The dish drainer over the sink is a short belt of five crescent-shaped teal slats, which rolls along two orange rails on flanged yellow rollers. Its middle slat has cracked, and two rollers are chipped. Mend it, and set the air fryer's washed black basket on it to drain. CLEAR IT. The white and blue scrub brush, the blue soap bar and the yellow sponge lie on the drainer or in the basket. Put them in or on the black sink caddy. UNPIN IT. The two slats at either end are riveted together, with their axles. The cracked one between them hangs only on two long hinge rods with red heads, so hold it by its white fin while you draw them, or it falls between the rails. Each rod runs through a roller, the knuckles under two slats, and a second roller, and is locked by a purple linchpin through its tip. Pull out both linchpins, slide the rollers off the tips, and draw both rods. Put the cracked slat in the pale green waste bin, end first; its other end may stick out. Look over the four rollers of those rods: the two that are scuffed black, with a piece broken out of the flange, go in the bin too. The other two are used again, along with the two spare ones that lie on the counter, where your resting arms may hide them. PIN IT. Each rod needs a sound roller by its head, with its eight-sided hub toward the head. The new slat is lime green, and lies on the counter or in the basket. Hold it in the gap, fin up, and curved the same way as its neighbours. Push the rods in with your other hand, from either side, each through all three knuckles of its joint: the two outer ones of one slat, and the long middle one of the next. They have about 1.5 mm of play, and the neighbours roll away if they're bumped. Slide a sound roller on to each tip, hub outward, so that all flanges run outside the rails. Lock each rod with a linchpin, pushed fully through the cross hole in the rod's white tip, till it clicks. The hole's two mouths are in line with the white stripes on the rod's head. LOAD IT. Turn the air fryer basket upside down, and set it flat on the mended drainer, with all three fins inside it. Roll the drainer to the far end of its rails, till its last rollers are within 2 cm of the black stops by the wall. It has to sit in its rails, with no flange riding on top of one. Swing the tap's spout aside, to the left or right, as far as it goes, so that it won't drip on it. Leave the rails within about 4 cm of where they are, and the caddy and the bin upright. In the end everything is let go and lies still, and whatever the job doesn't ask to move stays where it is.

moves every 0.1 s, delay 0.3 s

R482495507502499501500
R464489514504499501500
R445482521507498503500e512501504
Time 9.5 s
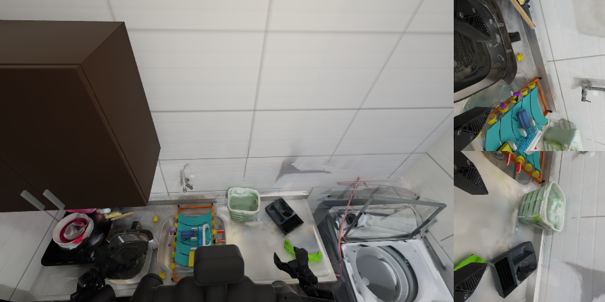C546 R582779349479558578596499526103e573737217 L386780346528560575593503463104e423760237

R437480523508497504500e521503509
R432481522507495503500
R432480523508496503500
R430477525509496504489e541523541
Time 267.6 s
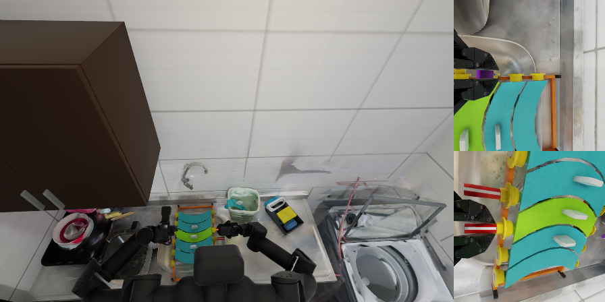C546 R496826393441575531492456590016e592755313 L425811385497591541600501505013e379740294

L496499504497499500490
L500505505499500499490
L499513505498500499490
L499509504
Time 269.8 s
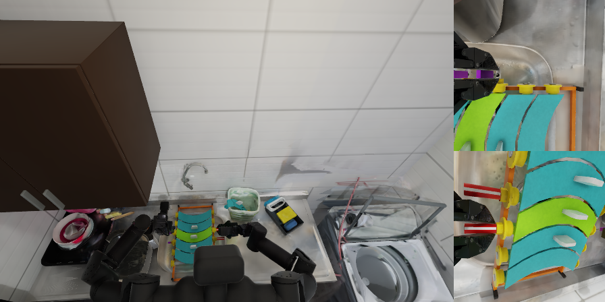C546 R496826393441575531492456590016e592755313 L421817384497597523600501508014e383740304

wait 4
L500502500501500500490
L500504499
L500503499
hold
L499501500
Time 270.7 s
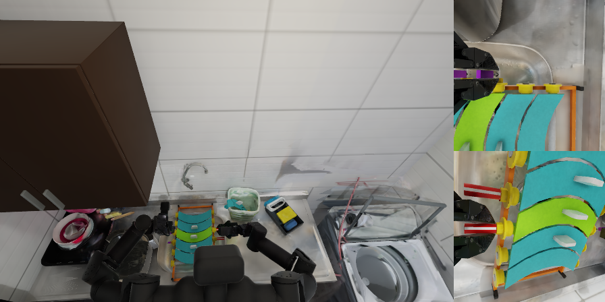C546 R496827393441575531492456590016e592755313 L422818384497597523600501508014e383741304

L499502501
L499502501
L499503502
L499503502
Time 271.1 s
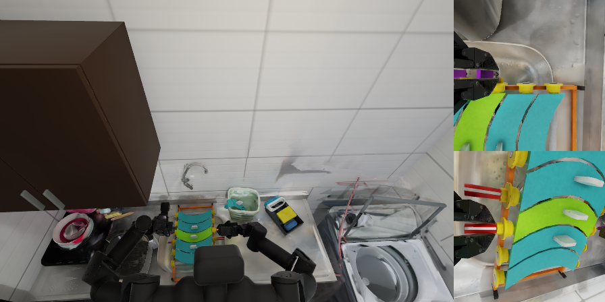C546 R496827393441575531492456590016e592755313 L422818384497597523600501508014e383741303

L499503502
L499504501
L499504501
L499504501
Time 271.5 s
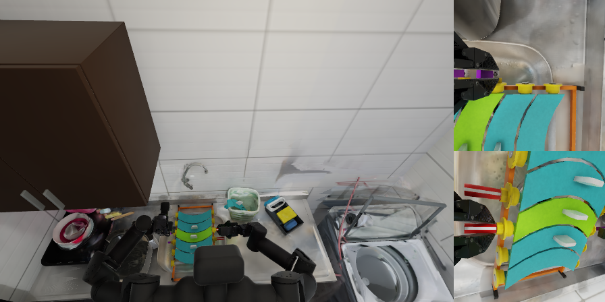C546 R496827393441575531492456590016e592755313 L422819384498597523600501508014e384741304

L499504501
L499503501
L499503501
L499504501
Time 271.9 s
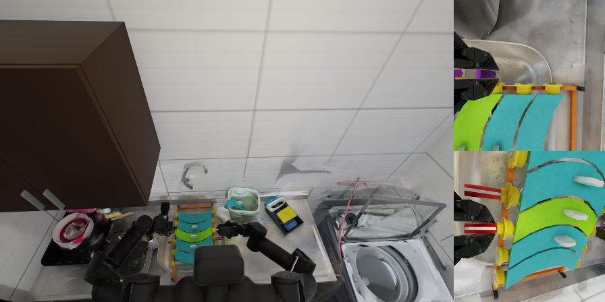C546 R496827393441575531492456590016e592755313 L422820385498597524600501508014e384742304

L499504501
L499503501
L499502500
L500502499
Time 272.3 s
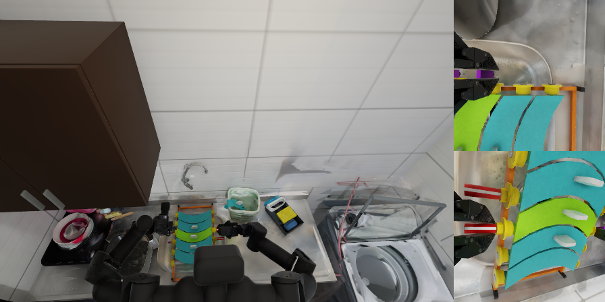C546 R496826394441575531492456590016e592755313 L421821386497597524600501508014e384742304

L500502499
L500502499
L500502499
L500502499
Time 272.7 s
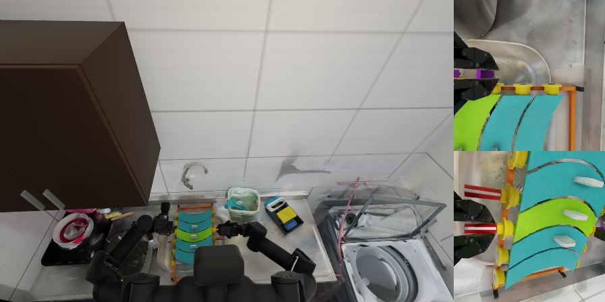C546 R496826394441575531492456590016e592755313 L421821386497597524600501508014e385742305

L500502499
L500502499
L500502499
L500502499
L500502499
L500502499
R500500500500500500518 L500502499500499500514
R500500500500500500518 L500502499500499500508
R500500500500500500516 L500502499500500500506
R500500501500500501507
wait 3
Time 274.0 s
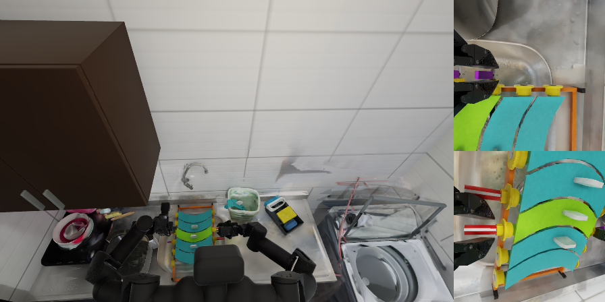C546 R496827393441575531492457590032e592755313 L421822386497597524600501509021e385742304

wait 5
R509488495 L500488493
R518476490499501500500 L500476487
R521467486496504504500 L496476490503500501500
R517465483493507508500 L494482495505500501500
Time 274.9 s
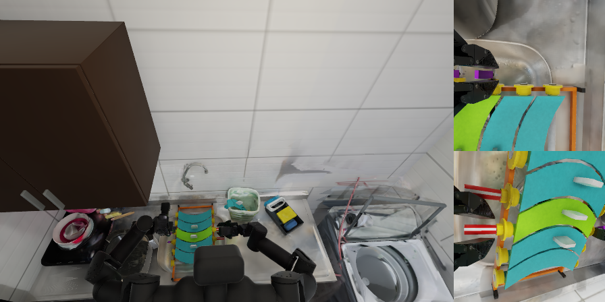C546 R497825393441574531492457590032e594754312 L422820384498597523600500508021e383741303

R522463478489511511500 L490476495512501502536
R525459473487514514500 L484466496518502502536
R533471468488515515505 L483469492516502503533
R536485463489515516505 L484477490512502503516
